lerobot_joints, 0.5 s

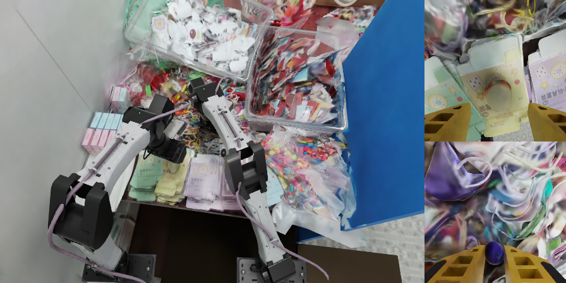R joints 25 151 142 -85 14 49, 455 -59 59, 4 -24 -97, -39 -90 21, 16. L joints -17 105 82 -62 11 3, 337 95 122, 4 -20 -98, -35 -92 17, 52. Camera 37 -32 914, 40 0 -91, 3 -100 2
{"right_j1.pos": 25.4, "right_j2.pos": 150.8, "right_j3.pos": 141.6, "right_j4.pos": -85.1, "right_j5.pos": 14.0, "right_j6.pos": 48.5, "right_grip.pos": 17, "left_j1.pos": -17.2, "left_j2.pos": 105.4, "left_j3.pos": 82.4, "left_j4.pos": -61.7, "left_j5.pos": 10.8, "left_j6.pos": 3.0, "left_grip.pos": 55}

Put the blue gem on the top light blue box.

{"right_j1.pos": 25.8, "right_j2.pos": 151.1, "right_j3.pos": 142.9, "right_j4.pos": -85.6, "right_j5.pos": 14.8, "right_j6.pos": 49.2, "right_grip.pos": 13, "left_j1.pos": -17.2, "left_j2.pos": 105.4, "left_j3.pos": 82.4, "left_j4.pos": -61.7, "left_j5.pos": 10.8, "left_j6.pos": 3.0, "left_grip.pos": 56}
